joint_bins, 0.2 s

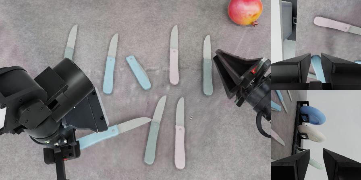R joints -1 100 12 87 -41 90, 331 -188 136, 76 65 -2, 2 1 100, 24. L joints -47 86 59 -56 4 33, 179 90 85, 0 -14 -99, 98 18 -2, 18. Camera 2 -15 723, 41 -2 -91, -1 -100 2

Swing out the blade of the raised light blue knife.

130 126 126 127 142 128 71 117 127 120 139 122 87 0
